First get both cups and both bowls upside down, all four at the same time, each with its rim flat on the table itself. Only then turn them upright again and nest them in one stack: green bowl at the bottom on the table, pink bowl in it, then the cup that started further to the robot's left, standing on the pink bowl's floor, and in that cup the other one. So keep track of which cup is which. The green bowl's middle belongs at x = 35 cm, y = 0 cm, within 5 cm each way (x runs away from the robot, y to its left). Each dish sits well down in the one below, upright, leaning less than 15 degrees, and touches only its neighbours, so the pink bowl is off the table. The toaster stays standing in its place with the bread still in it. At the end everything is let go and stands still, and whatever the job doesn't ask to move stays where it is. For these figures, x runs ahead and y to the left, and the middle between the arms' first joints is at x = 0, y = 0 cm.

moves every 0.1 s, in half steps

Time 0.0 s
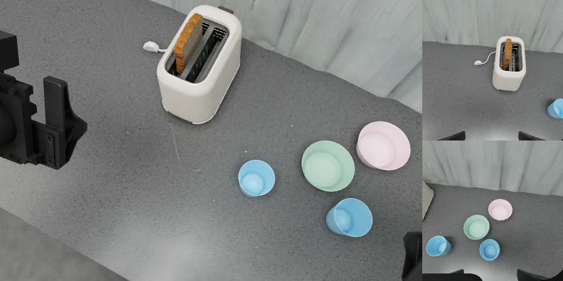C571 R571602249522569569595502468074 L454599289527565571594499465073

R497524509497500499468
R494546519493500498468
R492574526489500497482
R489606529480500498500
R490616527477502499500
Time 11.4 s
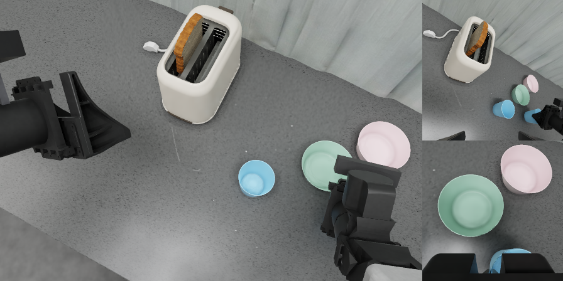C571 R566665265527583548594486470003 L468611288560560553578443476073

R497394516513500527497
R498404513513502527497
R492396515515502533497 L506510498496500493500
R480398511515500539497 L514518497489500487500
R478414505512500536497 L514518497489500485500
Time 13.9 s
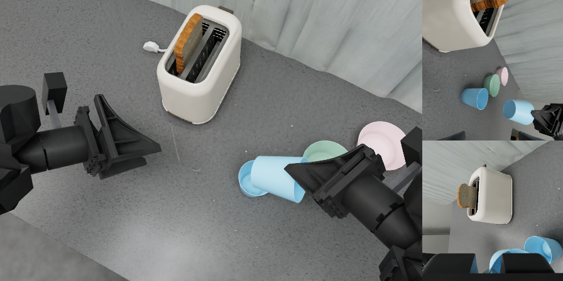C571 R532623279455546576551584480003 L480629285582544537546411505073

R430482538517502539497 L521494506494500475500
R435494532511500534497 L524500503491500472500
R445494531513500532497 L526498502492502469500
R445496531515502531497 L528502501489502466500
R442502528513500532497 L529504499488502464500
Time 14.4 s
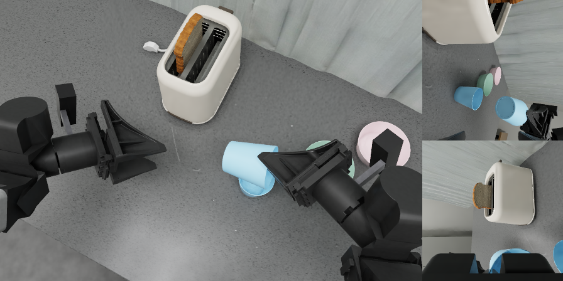C571 R522625284448531580534593485003 L482635286586537536534407516073

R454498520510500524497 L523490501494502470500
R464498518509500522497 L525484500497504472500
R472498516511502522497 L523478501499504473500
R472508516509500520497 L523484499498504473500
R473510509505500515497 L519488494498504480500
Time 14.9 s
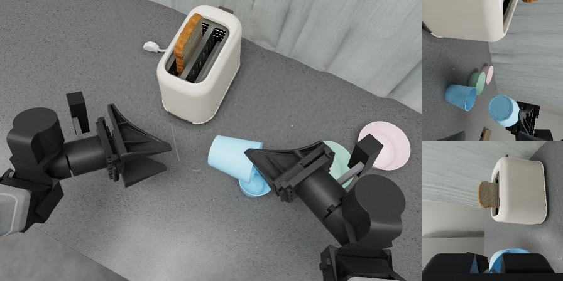C571 R518628287446522581523597489003 L485637286589529535522405522073

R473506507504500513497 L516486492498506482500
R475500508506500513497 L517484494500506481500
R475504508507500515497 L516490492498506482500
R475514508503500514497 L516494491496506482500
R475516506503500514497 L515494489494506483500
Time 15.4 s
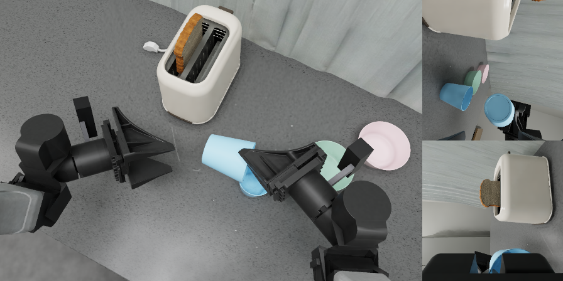C571 R516630287445516582517598493003 L487638286591524535515405526073

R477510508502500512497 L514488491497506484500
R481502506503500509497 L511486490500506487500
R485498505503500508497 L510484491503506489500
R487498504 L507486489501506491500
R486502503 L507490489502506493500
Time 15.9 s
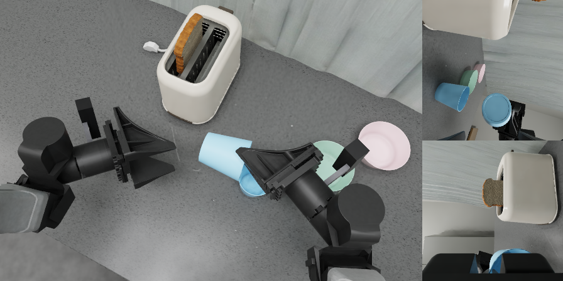C571 R515630288444512582514599495003 L488638287591521535511404526073

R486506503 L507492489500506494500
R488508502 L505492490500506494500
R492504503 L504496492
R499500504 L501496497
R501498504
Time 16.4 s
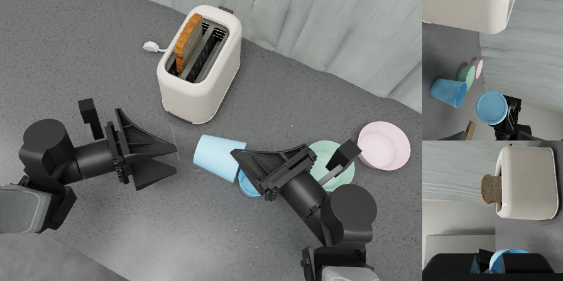C571 R513631287443512581512599494003 L488637285593518533509404526073

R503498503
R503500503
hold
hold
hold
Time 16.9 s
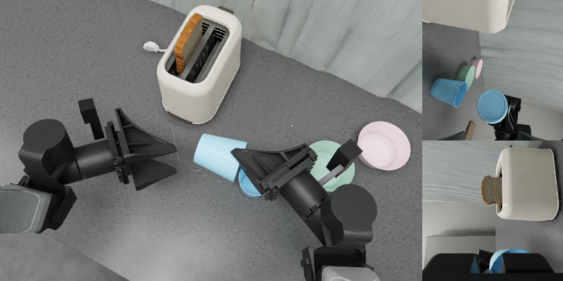C571 R513631288443512582512599494003 L488637285593518533509404526073

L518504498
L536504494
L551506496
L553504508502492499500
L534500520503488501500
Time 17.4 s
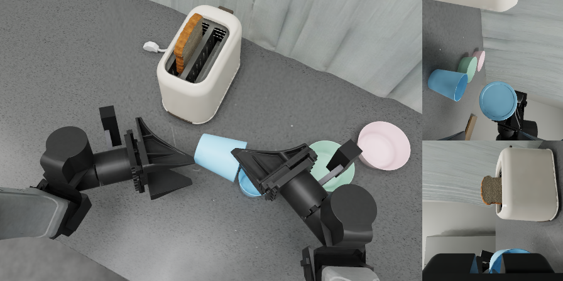C571 R513631288443512582512599494003 L496639280594518527511405528073

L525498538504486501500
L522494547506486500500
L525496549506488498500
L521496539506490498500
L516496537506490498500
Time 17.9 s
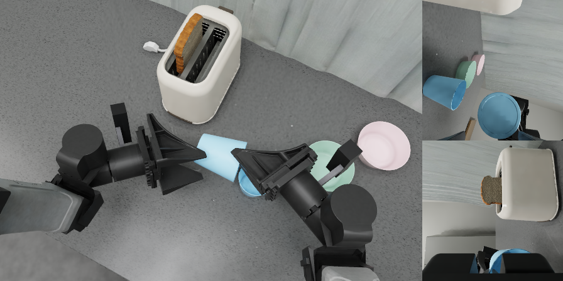C571 R513631288443512582512599494003 L501640283594519529510404528073

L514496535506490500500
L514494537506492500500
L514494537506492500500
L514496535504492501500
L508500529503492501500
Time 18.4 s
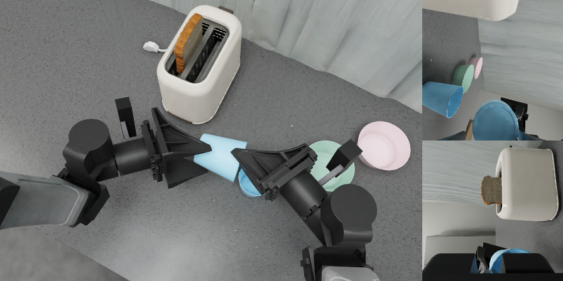C571 R513631288443512582512599494003 L503640286594517530509404526073

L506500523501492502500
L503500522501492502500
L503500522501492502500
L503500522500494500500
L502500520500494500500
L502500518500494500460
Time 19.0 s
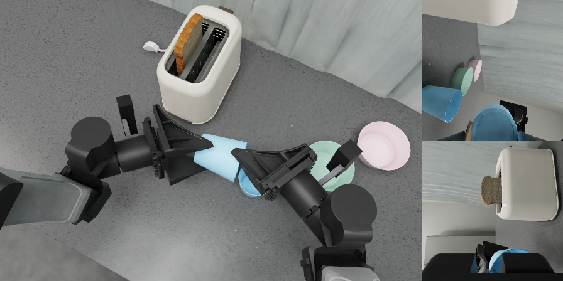C571 R513631288443512582512599494003 L503640288593517532509404525066

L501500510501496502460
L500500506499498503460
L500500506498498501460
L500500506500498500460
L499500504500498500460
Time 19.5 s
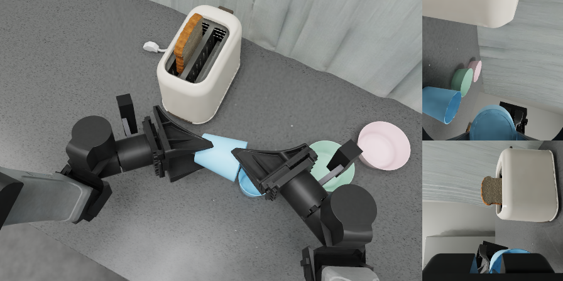C571 R513631288444512582512599494003 L504640289593517532509404526057

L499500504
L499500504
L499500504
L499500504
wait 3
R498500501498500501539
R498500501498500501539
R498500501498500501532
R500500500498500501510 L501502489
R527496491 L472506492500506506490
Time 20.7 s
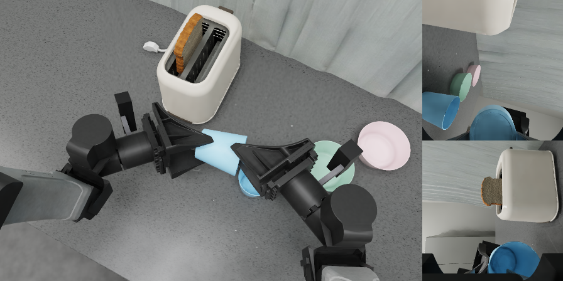C571 R513631288444512582512599494042 L504640291592517535509404525057

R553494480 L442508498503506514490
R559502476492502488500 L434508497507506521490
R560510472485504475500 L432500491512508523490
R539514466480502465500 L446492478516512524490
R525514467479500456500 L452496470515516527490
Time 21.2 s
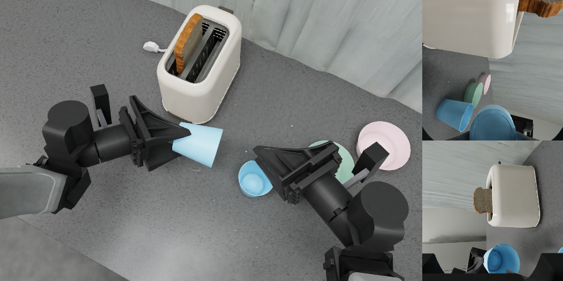C571 R523632286448522583521597487042 L492642295588528539520405524057

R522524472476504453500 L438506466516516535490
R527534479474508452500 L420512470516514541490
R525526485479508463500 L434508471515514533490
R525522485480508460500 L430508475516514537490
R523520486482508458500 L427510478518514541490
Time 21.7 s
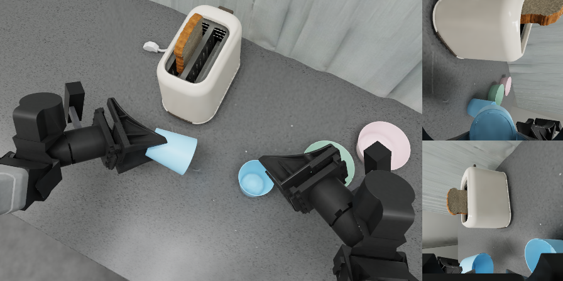C571 R527638284459545579541587471042 L479646293581545538541411519057

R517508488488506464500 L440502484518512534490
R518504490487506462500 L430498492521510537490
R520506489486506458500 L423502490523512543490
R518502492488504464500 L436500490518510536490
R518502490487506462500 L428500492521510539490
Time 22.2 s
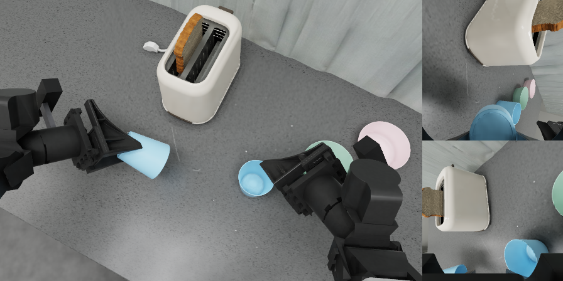C571 R529643282471561574556573461042 L466648292570560540561421512057

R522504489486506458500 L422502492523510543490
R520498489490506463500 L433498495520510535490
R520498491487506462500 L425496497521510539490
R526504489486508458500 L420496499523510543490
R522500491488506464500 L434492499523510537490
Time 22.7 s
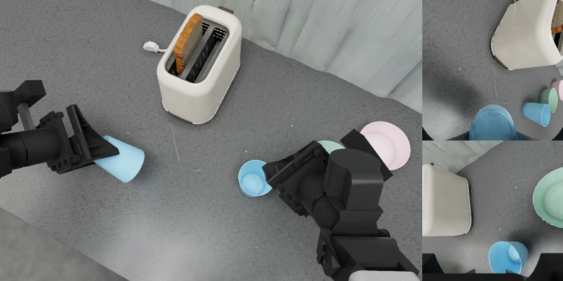C571 R531646282487572568567557453042 L452652292555571543577437506057

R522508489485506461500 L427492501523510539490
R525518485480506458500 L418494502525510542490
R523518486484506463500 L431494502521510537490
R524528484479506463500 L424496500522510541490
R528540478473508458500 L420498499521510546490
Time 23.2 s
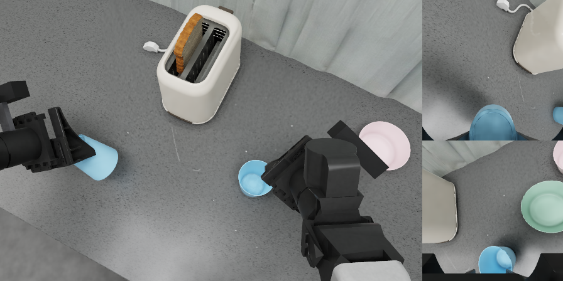C571 R534647282504577563574540446042 L439653293539578549589455499057

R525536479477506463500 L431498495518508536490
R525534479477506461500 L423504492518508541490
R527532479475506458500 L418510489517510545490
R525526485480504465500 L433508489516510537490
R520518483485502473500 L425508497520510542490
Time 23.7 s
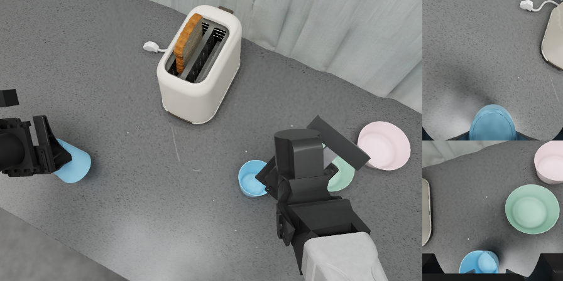C571 R536652281522581554578519440042 L425656291522582552597476496057

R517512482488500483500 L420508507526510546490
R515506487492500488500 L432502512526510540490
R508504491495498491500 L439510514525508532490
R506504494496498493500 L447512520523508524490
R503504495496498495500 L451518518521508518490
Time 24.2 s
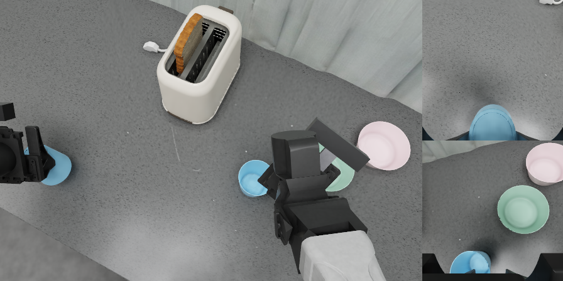C571 R538652279526582551578513439042 L415661291509581558600494493057

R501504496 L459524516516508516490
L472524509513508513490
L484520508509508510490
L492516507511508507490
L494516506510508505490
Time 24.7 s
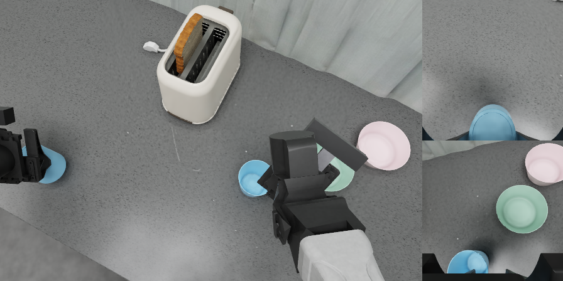C571 R538653279527582550579511439042 L411665293506580560600498493057

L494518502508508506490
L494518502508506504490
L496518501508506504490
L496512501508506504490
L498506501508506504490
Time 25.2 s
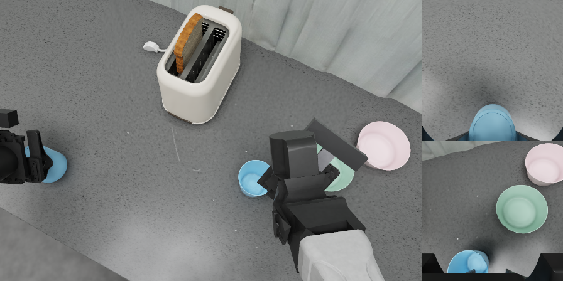C571 R538653279527582550579511439042 L410668294506579561600499492057

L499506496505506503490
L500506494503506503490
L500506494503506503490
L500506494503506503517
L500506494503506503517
